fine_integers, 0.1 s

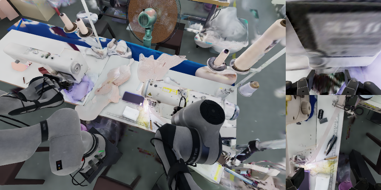R 342 2 240, 3 16 -99, -91 -41 -10, 89. L 197 803 9, 66 24 -71, 34 -94 0, 62. Camera 134 23 920, 34 26 -91, 61 -79 0
34183,205,24034,-25148,16113,877,8920,19718,80300,898,-27461,-4885,-11361,6204

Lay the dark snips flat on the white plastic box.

34202,195,24039,-25150,16103,861,8920,19397,80157,1229,-27458,-4885,-11358,2211
